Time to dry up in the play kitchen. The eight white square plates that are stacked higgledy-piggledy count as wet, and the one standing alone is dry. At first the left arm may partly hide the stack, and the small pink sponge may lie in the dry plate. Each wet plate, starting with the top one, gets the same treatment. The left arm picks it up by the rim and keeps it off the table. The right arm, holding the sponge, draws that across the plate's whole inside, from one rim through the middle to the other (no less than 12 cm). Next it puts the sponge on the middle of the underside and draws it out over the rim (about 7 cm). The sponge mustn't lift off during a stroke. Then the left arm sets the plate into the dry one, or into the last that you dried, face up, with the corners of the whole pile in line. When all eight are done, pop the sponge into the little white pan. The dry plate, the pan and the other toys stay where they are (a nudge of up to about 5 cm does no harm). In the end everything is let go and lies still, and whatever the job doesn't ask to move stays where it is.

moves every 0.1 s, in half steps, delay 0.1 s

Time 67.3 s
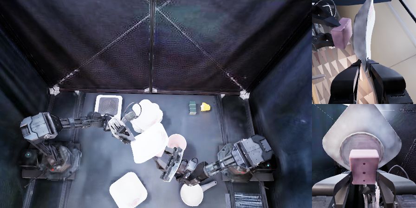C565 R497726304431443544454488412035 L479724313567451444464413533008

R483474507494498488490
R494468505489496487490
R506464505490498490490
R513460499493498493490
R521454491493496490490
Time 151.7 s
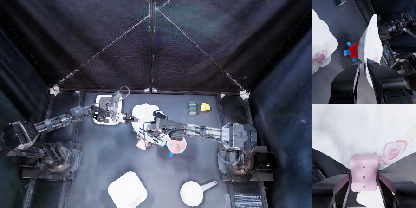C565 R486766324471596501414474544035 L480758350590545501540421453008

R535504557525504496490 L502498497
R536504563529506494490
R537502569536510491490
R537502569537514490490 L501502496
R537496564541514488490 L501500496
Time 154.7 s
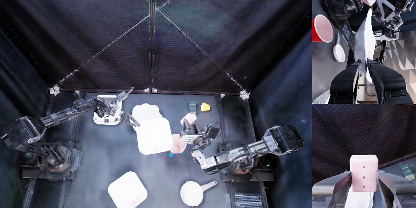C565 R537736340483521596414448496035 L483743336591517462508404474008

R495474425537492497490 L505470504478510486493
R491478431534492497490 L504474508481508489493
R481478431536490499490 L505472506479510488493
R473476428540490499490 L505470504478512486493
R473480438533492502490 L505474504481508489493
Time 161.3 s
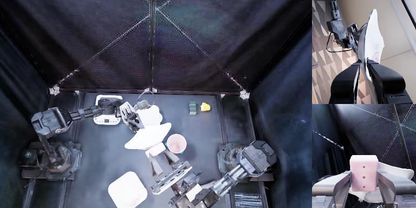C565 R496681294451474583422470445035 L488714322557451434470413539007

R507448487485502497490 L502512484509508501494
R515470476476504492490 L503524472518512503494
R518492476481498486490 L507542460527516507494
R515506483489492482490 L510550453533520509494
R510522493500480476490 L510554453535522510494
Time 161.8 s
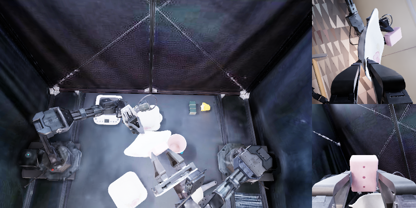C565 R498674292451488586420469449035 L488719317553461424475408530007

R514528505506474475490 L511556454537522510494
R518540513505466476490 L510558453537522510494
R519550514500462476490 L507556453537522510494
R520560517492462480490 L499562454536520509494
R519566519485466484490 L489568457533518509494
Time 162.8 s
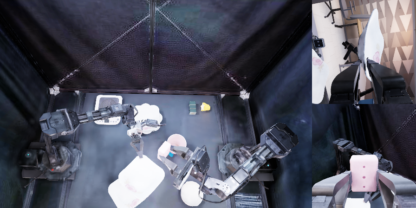C565 R504693296420513559440480423035 L484745299528511405490402486007

R513558517471490492490 L466566465524514508494
R513556517474492491490 L465560467521514508494
R513560517473496490490 L465558467522514506494
R511560515473500490490 L467550471521512505494
R509556514475500490490 L470544473519510504494
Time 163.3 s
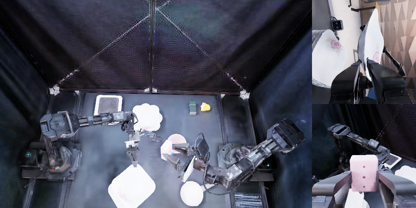C565 R507704299418529549443467425035 L477760292515530406493405469007

R507544510483500493490 L478530479515508503494
R507538510485502494490 L483520485509506501494
R506538509487504493490 L488514489506502502494
R504536508487504493490 L490510490504502501494
R503530510490504493490 L491508491
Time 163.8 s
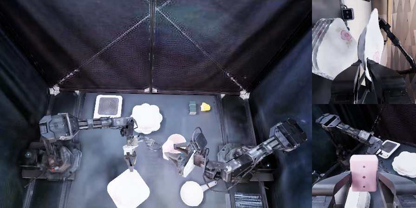C565 R509712301420540546440460431035 L473767289508540409493409460007

R504526508492502494490 L491504491503502500494
R503526507494502495490 L493504493
R503524507494502495490 L491504491503500500494
R503524507494502495490 L491502491502500501494
R501522506495502496490 L493500493
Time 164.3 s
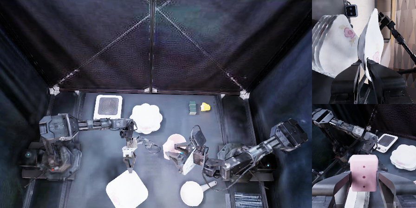C565 R510716302423545544438457435035 L471769288507543410492410457007

R499516504 L496498495
R498512503 L496496495
R498510503 L498496496
R499508502 L498496496
R497508500 L500494497
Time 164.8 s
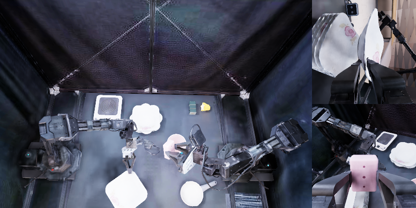C565 R511717303423547544437456436035 L471770288506543410492410457007

R497506500 L501494496
R497504500
R499504502
hold
hold
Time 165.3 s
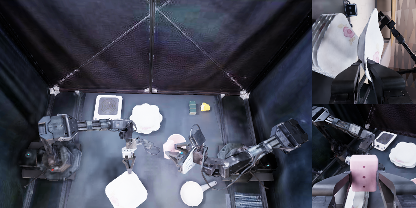C565 R511718303423547544437457436035 L471769287507542410492410457007

hold
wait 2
L500518503
L500534503500502497494
L502554504
L504562505
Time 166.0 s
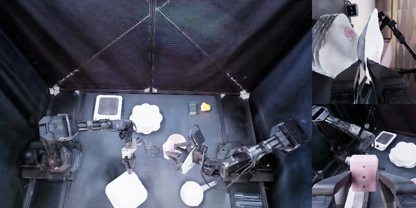C565 R510718303423547544437457436035 L471771287507543410490410457007

L505558506496500502494
L503550507
L501544506
L499538504
L498534506
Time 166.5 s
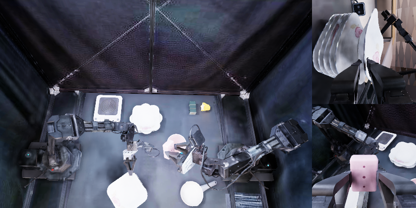C565 R510718303423547544437457436035 L471780287506541409489410458007

L501532506
L500530507
L501528506
L498524506
L496524505
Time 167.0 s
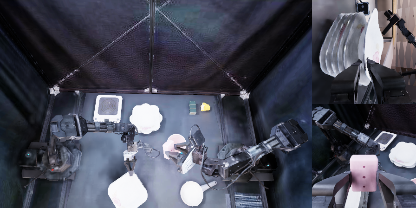C565 R510718303423547544437457436035 L471784287506541409489410458007

L498518506
L498516506
L498514506
L498512506
L498512506
L498510506
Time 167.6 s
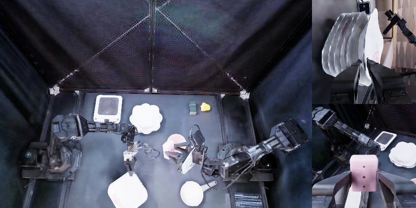C565 R510718303423547544437457436035 L471785287506541409490410458007

L498510506
L499506504
L498502503
hold
hold
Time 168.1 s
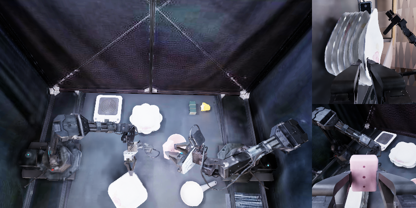C565 R510718303423547544437457436035 L471787288506541409490409459007

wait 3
R503510502494502498490 L500498497500500500514
R505520506489504495490 L500496497500500500508
R511536513484508491490 L501498506500500500505
R514544515480510490490 L504500515
R517552517477514488490 L507498527
R517554517477514488490 L512498538
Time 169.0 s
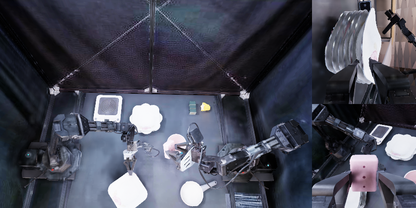C565 R512724305428555542432455443035 L471786289506540409491409460015

R519558519476516485490 L514488542
R519560519475518484490 L513476547
R520562517476520482490 L511466543501490498508
R520566517477520481490 L508462540501484498508
R520564517480520480490 L508468540500472497505
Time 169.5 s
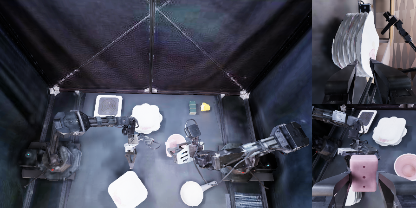C565 R515736309440569540421454461035 L472783297508539408493409460020

R520562517480520480490 L503478540498464499500
R518560516480520480490 L500492537497458500500
R520560517480522480490 L499498539497454500500
R521560515481522479490 L501500540497452500500
R519556514482522480490 L499502542498452499500
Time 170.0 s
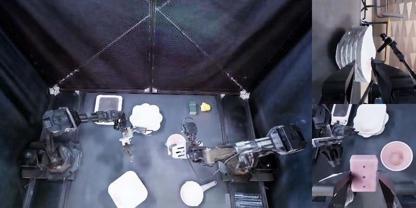C565 R519748313456582537410461480035 L472781305533537413505407463022

R518556513482522480490 L498500540498454499500
R518554513484522478490 L498502540497454500500
R519552514484522478490 L498502540497454500500
R517548510484522478490 L498504540497454500500
R515542511486522482490 L497504542496454502500
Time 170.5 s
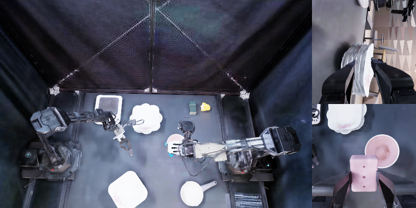C565 R523760316476592532403475498035 L472782314561534429518406470022

R511536508487520483490 L497506542496454502500
R510526507488516486490 L497506542496454502500
R506520505488514489490 L495506541496454502500
R503510502494508495490 L495508541496454502500
R501502498497504498490 L494508542496454502500
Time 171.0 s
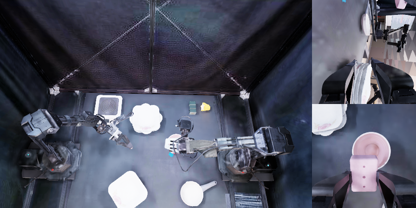C565 R525768319491596527402487512035 L472783322582533453528406482022

R498498496 L492510541496454502500
R498496496 L492510541495454504500
R498496496 L492510539495456504500
R498496496 L493510534493456503500
R500496497 L494510532493458503500
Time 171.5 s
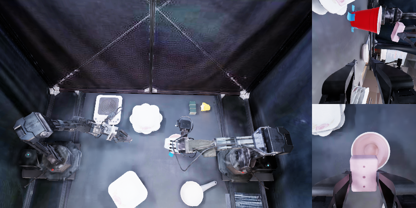C565 R525768319491596526402488512035 L470784333593533485533405497022

R500496497 L493512530492458504500
L492512531494458505500
L492514529494458505500
L492514529492458504500
L493512527492462504500
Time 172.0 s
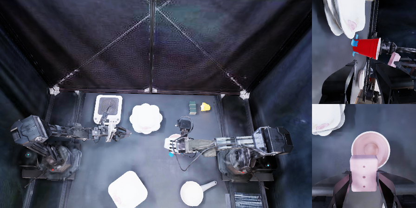C565 R525768318491596526402488513035 L469785343593534516532406511022

L494510515493474503500
L496510512496478502500
L496510509496480502500
L497512508495482504500
L496514505496484505500
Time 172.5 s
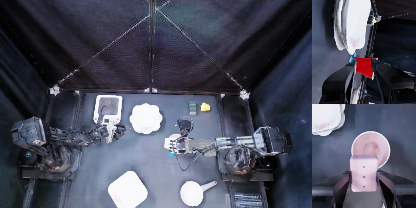C565 R525768318491596526402488513035 L467786349586535536529407522022

L498514506496484505500
L502512504496486505500
L503510502498490503500
L508506496
L509506491
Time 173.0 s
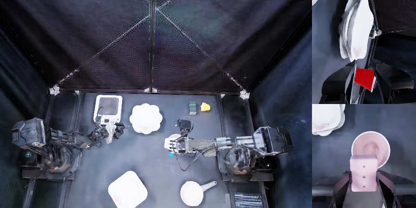C565 R525768318491596526402488513035 L465787352580537547527408528022

L511504491
L513502489
L513502489499506502500
L509504491
L505502494
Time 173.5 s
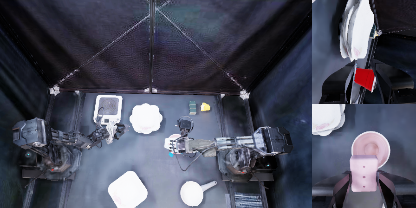C565 R525768318491596526402488513035 L466788351580538546528408527022

hold
hold
hold
hold
L506512502501500498500
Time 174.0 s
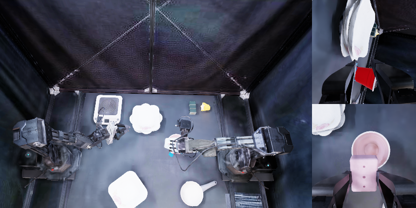C565 R525768318491596526402488513035 L466788351580538545528408528022

L514524505
L521534508502502497500
L523538509
L516528509
L518518513
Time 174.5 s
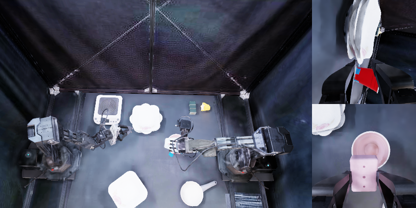C565 R525768318491596526402488513035 L470794351582537544528408527022

L517510517
L513508517
L510504517
L509502519
L509502519
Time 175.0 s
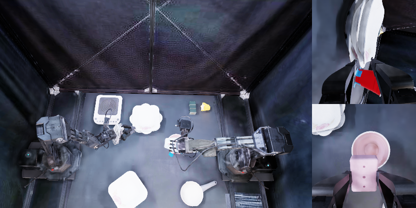C565 R525768318491596526402488513035 L474797352582537544528408526022

L510504517
L510504517
L504502515
L499502512
L495500511500498497493
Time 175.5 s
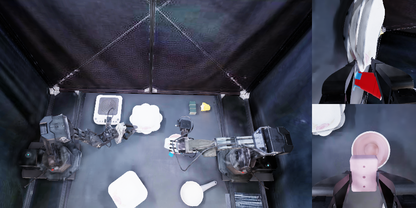C565 R525768318491596526402488513035 L477798354582537544528408526022

L494504508500498497493
L495502511501496498481
L493502510500496500484
L494500508500498500494
L495498506502498501494
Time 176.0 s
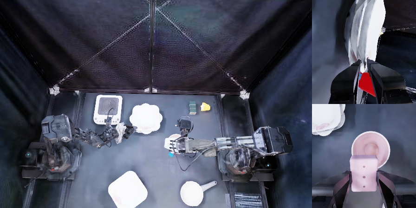C565 R525768318491596526402488513035 L477798354582536544527407527008

L494500508500498500494
L494498508
L495498506
L494498508
L495498506
L495498504
L495500504
hold
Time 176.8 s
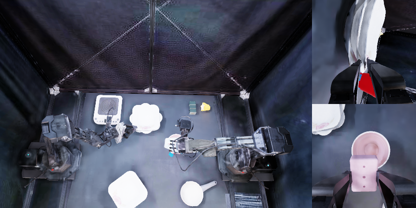C565 R525768318491596526402488513035 L477798355582536544527407527008

hold
hold
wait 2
L501484498
L503470500
L504444498503504500494
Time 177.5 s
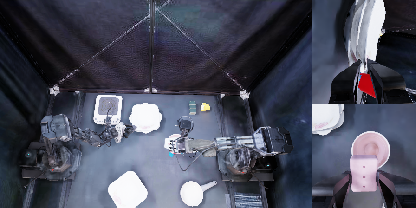C565 R525768318491596526402488513035 L476797355582537544526408528008

L506426495506508502494
L509418491514518505494
L511422488520526507494
L515430489524532508494
L519432487529538508494
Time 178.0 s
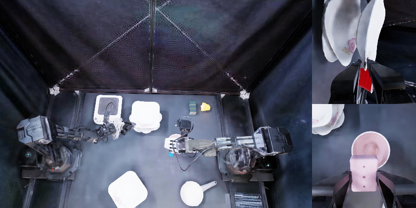C565 R525768318491596526402488513035 L476785354584538539533408520008

R494488518502496497490 L521432488530540507494
R486474537504490495490 L520432490531540508494
R479464556506486492490 L519438491530536507494
R475458568507484490490 L517442493530532507494
R475460568507486490490 L517448493526528504494
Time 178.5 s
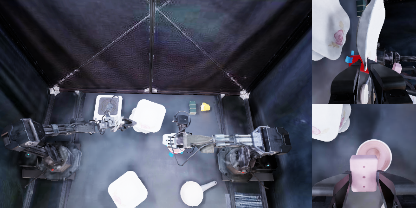C565 R523763324492596527401490506035 L477774352589539522541409495008

R471460568507486490490 L518446496528530506494
R469464564505486489490 L518446496526530504494
R469468556506488492490 L517448497526526504494
R465484539504492495490 L515450496525524503494
R462498525502496497490 L515452496522522504494
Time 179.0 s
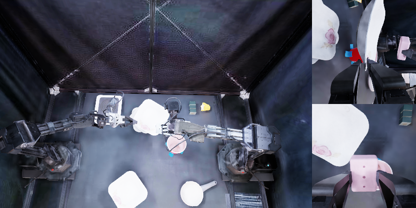C565 R517755337496595531400498494035 L478767350590542510543413474008

R462504515 L514454498519520501494
R469504512503498500490 L513460502517516500494
R480502510 L512464504514512498494
R484502505 L512468504511508498494
R482504504 L512468504510506497494
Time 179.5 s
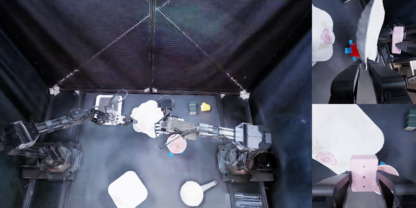C565 R510756339497595532400499493035 L479763349590544503542418462008

R482506501 L512468504510506497494
R482504501 L511468505510508497494
R480504503 L511468505511508498494
R484504501 L513468507510504497494
R490500500 L514470505508502496494
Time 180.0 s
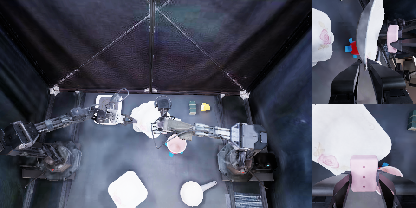C565 R507757340497595532400499493035 L479762349589546500541420456008

R494498498 L514474505505502496494
R496500499 L514476505504500495494
R496498499 L514474505505500494494
R497498498 L513478507504500495494
L511480505
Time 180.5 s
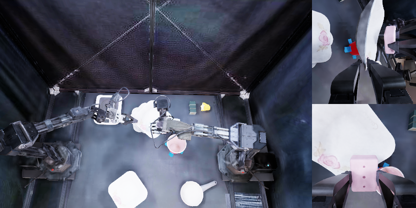C565 R507757340497595532400499493035 L479760349589546500541420455008

L507488500
L503496500
hold
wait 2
R481508489490500497490
R464516479480500498490
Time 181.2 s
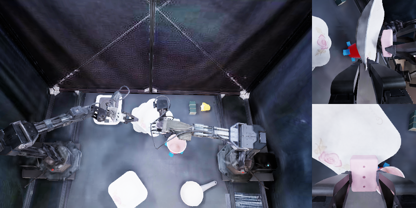C565 R506757339496595532400499492035 L480758350590544500540420454008

R464532461478500499490
R471544454483500500490
R481540469488496503490
R489536482491494509490
R497524510496494512490
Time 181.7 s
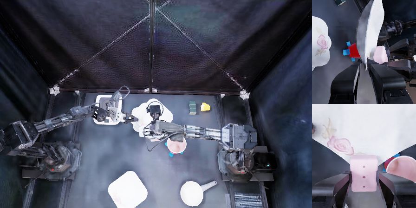C565 R499764332495598520400497491035 L480758350590544500540420454008

R503512530501494513490
R506498549508494513490
R506492566515498511490
R505490575522500511490
R503490581527502510490
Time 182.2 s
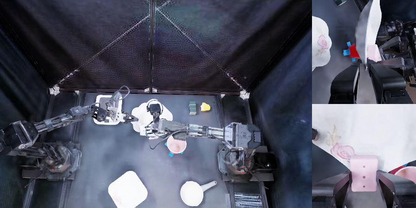C565 R497766337485596524402488485035 L480758350589545501540421454008

R503488584535504510490 L502498497
R505488585539506511490
R508482580541506512490
R509480573542506511490 L502498497
R511470567542504511490
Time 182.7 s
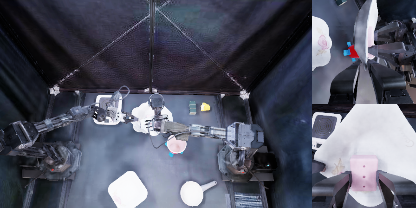C565 R495763352477585548403483483035 L480758351589545501540420454008

R513462561542504511490
R513452561537504510490 L501500496
R514448559534504507490
R517444565531504505490
R519438569525506506490
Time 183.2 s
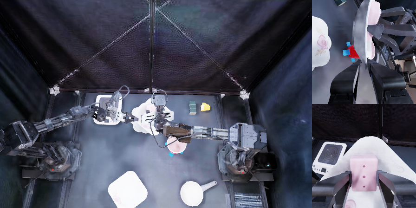C565 R495755362472566569404481480035 L480758351590544501540420455008

R521434570519506504490
R520426571516508505490
R538426574520502510490 L501494491498504496493
R554430572525496516490 L501488486493508493493
R554446562524494515490 L499486484493508493493
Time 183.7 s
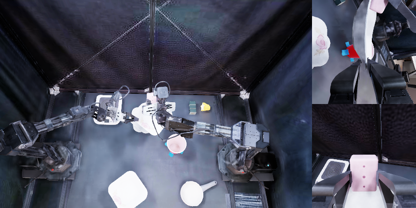C565 R496743372468554578405478476035 L480757350590543499538419456008

R569448558527496517490 L498476476488514486493
R578448549530494520490 L498464469481518479493
R578446515536486521490 L495454469473518473493
R577456492536484521490 L491456479470514473493
R572472469536484519490 L490462483469514475493
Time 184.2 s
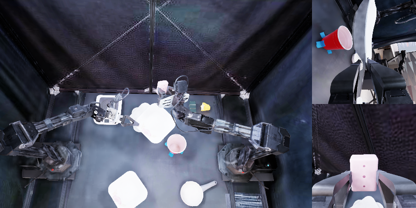C565 R509730380455529584412468464035 L481748340594528480519409462008

R569482456535486516490 L490468483468514476493
R547494465526490509490 L492482494477508484493
R535500451524490508490 L492484497479506485493
R531506436527488510490 L492480494477508484493
R528504441525490510490 L492482494478506486493
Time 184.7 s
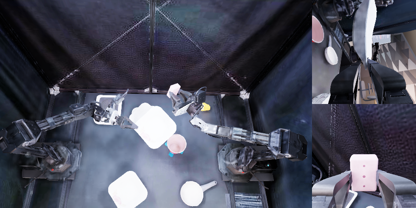C565 R521725371445504583421464449035 L481739333593508464499403477008

R517506436526490509490 L494482495476506485493
R513508431526492512490 L494480491475510484493
R510508428525492510490 L495482489477510484493
R500508426525492510490 L497480488477510484493
R495510425523492512490 L497480488477510484493
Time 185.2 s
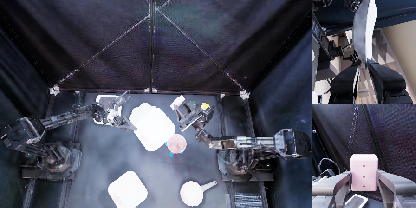C565 R523724356439482577430466437035 L480732328589489456485401493008

R489512420525492510490 L495478486477510484493
R483510418525492510490 L497476488479510485493
R479506420523492509490 L497478490479508485493
R476504421522492511490 L497478490479508485493
R484506447515496506490 L498486499485504489493
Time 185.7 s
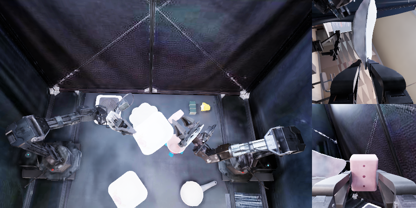C565 R520723338437463568439470427035 L480726322581472449473404509008

R480498449515496506490 L498488499485504489493
R472490443517494510490 L500484500484504488493
R466486431519494511490 L499480494482508487494
R475492450514496508490 L500486500487504491493
R472490453513496507490 L499484502487504491494
